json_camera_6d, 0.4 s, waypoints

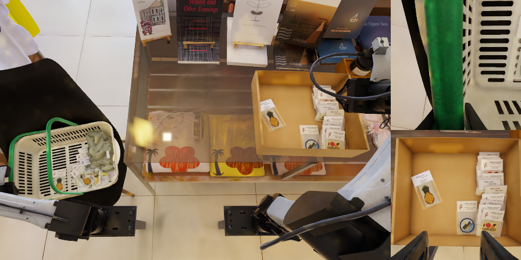R 345 -76 562, -4 -13 99, 100 1 4, 44. L -705 241 979, -9 18 98, 97 -20 12, 20. Camera 752, 4 -37 -93
{"right": {"position": [0.345, -0.076, 0.562], "rotation": [0.018, -0.991, -0.134, 0.999, 0.013, 0.040], "gripper": 0.044}, "left": {"position": [-0.705, 0.241, 0.979], "rotation": [-0.215, -0.964, 0.159, 0.972, -0.197, 0.125], "gripper": 0.020}}

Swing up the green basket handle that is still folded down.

{"right": {"position": [0.345, -0.075, 0.562], "rotation": [0.020, -0.991, -0.132, 0.999, 0.014, 0.041], "gripper": 0.045}, "left": {"position": [-0.699, 0.216, 0.925], "rotation": [-0.206, -0.967, 0.150, 0.974, -0.187, 0.130], "gripper": 0.017}}
